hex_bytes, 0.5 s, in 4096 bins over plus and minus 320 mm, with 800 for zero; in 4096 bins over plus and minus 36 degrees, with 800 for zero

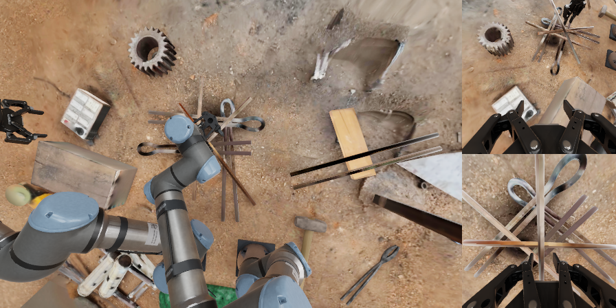R -253 840 48, -7 100 -6, 66 0 -75, 46. L -789 646 106, 35 94 -1, 30 -12 -95, 87. Camera 956, -16 99 0, 99 16 0

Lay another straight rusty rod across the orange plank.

80D80280580080080078C80080080080080080000C
